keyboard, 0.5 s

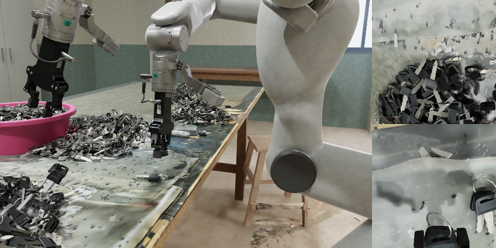R -57 242 770, -5 99 -14, -33 -15 -93, 28. L -277 116 655, -35 93 13, 80 37 -48, 36. Camera 294, 0 23 97, 100 -1 0

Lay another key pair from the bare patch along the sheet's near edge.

R> a1 f18 s6 x11
